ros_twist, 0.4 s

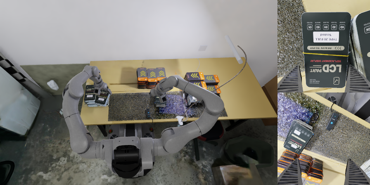R 490 -204 259, 33 16 -93, -43 91 0, 119. L 611 235 133, 14 -4 -99, 26 97 0, 119. Camera -170 -43 1379, 53 -3 -85, -5 -100 1

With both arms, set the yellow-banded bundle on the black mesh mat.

right_twist: {linear: {x: 0.000, y: 0.000, z: 0.000}, angular: {x: 0.00, y: 0.00, z: 0.00}}
right_gripper: {position: 0.120}
left_twist: {linear: {x: -0.001, y: 0.000, z: -0.012}, angular: {x: 0.00, y: 0.00, z: 0.00}}
left_gripper: {position: 0.120}
